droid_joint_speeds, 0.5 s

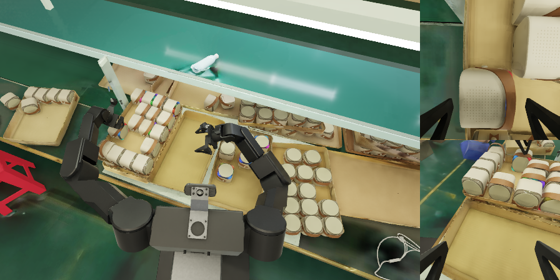R joints -48 17 44 -82 -67 50 59, 433 52 293, -6 87 -49, 100 7 0, 99. L joints 62 -52 -56 46 68 -25 -67, 562 505 216, 32 -8 -94, -25 -97 0, 83. Camera -130 -40 1279, 50 3 -86, 6 -100 0

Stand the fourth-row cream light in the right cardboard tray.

[-0.04, -0.04, 0.00, 0.05, -0.03, 0.02, -0.01, 0.00, 0.01, -0.03, 0.00, 0.01, 0.02, -0.05, -0.08, 0.07]
